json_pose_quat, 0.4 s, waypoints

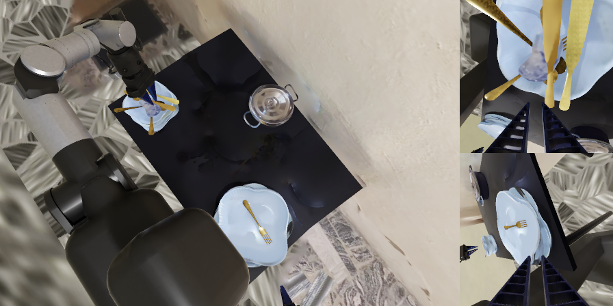R 172 -269 130, 36 66 -65, -31 -58 -76, 18. L 221 502 145, -6 -34 -94, 87 44 -21, 19. Camera 164 -13 1098, 15 19 -97, 78 -62 0
{"right": {"position": [0.172, -0.269, 0.130], "rotation": [0.403, -0.882, 0.222, -0.104], "gripper": 0.018}, "left": {"position": [0.221, 0.502, 0.145], "rotation": [0.062, 0.506, 0.845, -0.163], "gripper": 0.019}}

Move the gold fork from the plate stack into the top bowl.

{"right": {"rotation": [0.402, -0.882, 0.222, -0.104]}, "left": {"position": [0.227, 0.363, 0.140], "rotation": [0.049, 0.573, 0.805, -0.146], "gripper": 0.018}}
